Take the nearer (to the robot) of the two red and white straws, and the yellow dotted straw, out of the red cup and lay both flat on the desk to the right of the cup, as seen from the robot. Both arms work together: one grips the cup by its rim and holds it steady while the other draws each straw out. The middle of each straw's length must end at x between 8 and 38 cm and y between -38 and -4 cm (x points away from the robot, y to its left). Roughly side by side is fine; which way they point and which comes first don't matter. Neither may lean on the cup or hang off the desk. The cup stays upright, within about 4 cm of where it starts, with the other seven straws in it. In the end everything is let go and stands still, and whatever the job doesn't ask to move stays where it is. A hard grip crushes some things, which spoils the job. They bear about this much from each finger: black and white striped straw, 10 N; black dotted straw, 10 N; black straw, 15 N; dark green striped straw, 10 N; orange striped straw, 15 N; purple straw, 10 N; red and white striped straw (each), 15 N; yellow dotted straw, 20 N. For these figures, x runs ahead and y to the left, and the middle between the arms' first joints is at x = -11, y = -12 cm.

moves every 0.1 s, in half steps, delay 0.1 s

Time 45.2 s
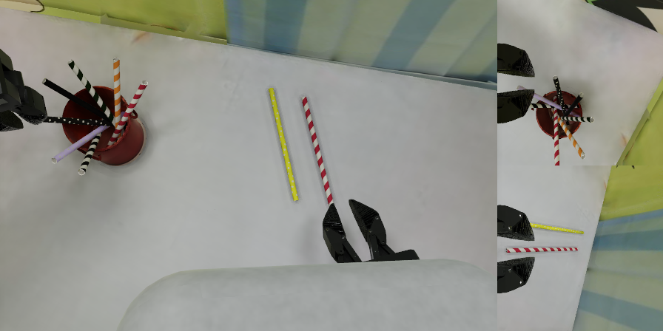C579 R533702270483559579598500522022e618630186 L427677294500600500596500527016e370599235

hold
hold
hold
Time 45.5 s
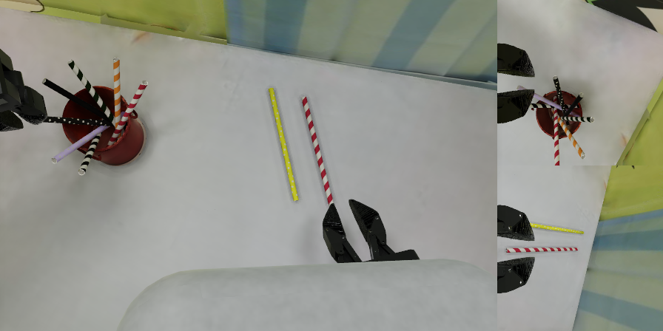C579 R533702270483559579598500522022e618630186 L427677294500600500596500527016e370599235

done
